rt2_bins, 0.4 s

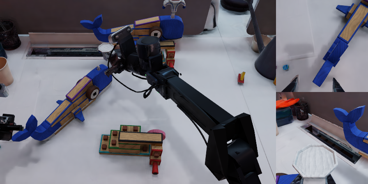R 603 90 186, 65 72 -25, 74 -67 -1, 22. L 338 347 167, 57 -4 -82, -7 -100 0, 40. Camera 6 2 707, 64 0 -77, 1 -100 1

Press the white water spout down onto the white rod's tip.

0 124 144 127 129 128 138 232 128 128 128 128 128 128 143
